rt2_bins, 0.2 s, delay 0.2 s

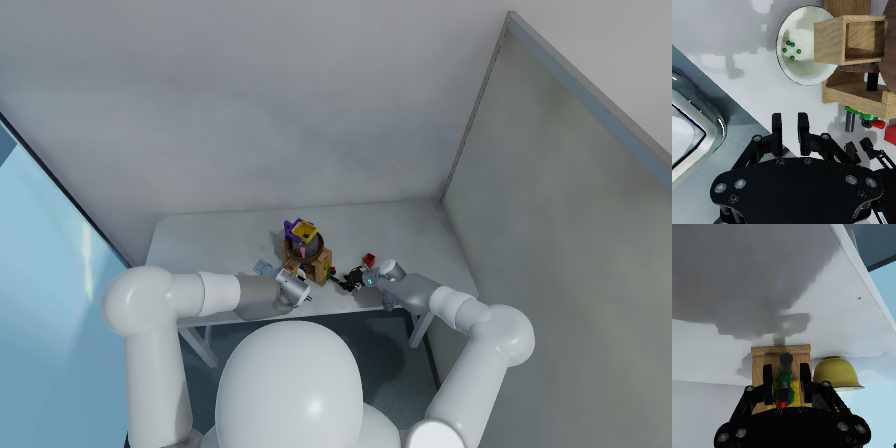R 557 -112 58, 36 53 -76, -83 56 -1, 25. L 486 55 135, 45 7 -89, 76 -55 35, 13. Camera -57 -51 1142, 63 -3 -78, -3 -100 1

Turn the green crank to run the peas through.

0 126 126 131 128 128 128 162 128 128 128 128 128 128 213
